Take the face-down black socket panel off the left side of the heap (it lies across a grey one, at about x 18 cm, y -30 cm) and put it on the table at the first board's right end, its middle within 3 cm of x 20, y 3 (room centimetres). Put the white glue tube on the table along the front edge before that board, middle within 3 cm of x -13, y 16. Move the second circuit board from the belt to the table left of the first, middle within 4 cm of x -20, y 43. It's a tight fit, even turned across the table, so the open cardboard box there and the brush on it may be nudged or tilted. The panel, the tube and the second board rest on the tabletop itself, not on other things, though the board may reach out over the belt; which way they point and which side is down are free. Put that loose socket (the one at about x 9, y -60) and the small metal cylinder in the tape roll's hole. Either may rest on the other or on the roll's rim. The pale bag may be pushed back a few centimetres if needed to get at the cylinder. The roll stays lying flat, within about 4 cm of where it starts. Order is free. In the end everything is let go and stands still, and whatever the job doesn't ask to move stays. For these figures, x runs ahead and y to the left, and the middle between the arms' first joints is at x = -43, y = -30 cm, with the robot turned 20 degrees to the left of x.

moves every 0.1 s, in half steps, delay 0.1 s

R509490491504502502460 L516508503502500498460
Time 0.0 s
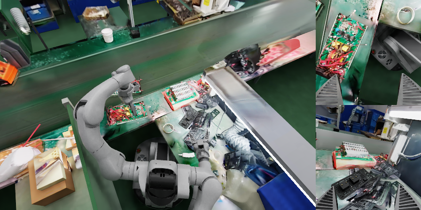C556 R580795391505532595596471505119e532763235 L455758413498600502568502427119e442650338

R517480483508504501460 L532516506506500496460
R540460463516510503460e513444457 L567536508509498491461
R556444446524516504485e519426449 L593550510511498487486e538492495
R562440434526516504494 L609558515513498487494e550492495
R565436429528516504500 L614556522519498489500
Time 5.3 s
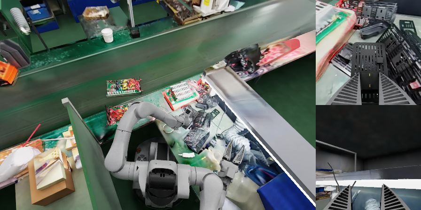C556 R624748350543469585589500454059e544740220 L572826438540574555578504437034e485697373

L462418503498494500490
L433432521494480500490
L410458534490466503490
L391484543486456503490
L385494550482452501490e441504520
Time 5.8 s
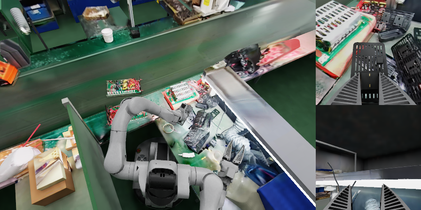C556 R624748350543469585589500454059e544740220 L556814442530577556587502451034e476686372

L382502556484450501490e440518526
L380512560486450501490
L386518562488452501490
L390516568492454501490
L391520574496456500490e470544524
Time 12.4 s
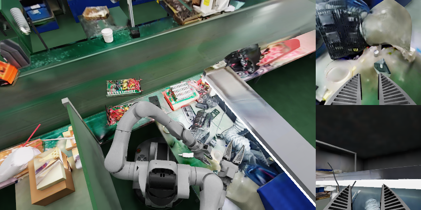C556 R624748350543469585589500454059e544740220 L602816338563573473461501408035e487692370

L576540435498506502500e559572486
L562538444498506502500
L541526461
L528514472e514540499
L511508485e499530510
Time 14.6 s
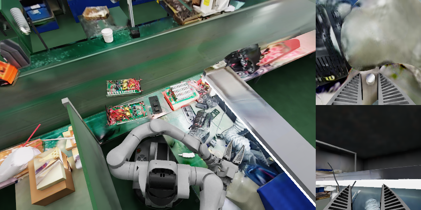C556 R624748350543469585589500454059e544740220 L626834322561573470457500410031e503725365

hold
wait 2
L500500498500500500469
L500500498500500500469
L500500498500500500484
L500500500500500500484
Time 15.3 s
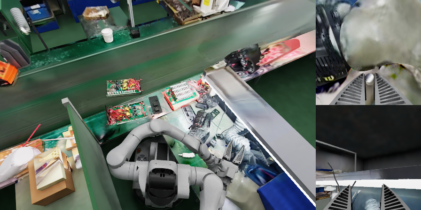C556 R624748350543469585589500454059e544740220 L625834322561573470457500410017e503725366

L500500500500500500484
L494486502
L486470507
L477454516
L469444520e456480537
L452450533502486500490e433492549
L435464545500474500490
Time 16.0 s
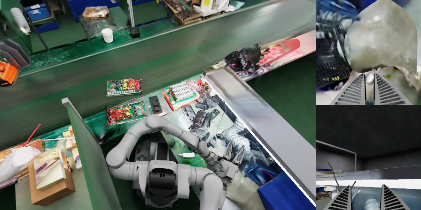C556 R624748350543469585589500454059e544740220 L621824324562573471458500409017e496721371

L414476556498462504490
L407478570498452504490
L399484579498446504490
L402486585496442504490
L406490589496440504490
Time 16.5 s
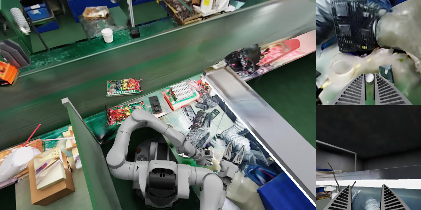C556 R624748350543469585589500454059e544740220 L600818340567574497495500400017e475722382

L408494592496438506490
L419498582496446504490e460480507
L430498569496456502490e482438501
L431494579500458502490
L430492589502454500490
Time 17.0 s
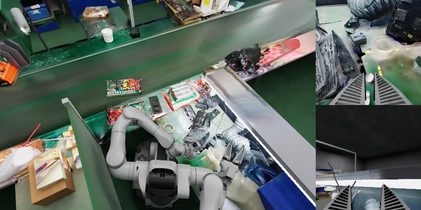C556 R624748350543469585589500454059e544740220 L579818360558578525541498409017e465719384

L425490599504452500490e532372470
L421488606504450500490e534388466
L419490610506452498490
L417496606506454498490
L413506602504454500490e511466483
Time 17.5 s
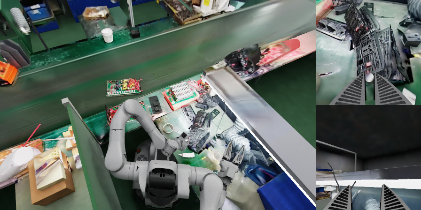C556 R624748350543469585589500454059e544740220 L558818384542577547575500433017e469697379

L415506604504456498490e507476489
L417508604506460498490
L415512606506460498490
L422514595506464496490
L431516583504470496490e510496495
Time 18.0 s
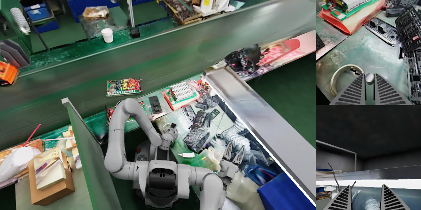C556 R624748350543469585589500454059e544740220 L537821409524575562593501463017e469694378

L454510557504480498490e523484488
L477496542506488498490
L487498521502494500490
L491500511e508492495
L496500504e508492495
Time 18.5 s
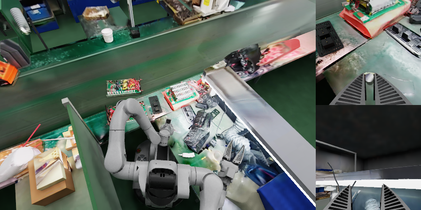C556 R624748350543469585589500454059e544740220 L529824419517573566597500475017e471694377

L498498506
L496498504
L496498504
L496500504
L496500502
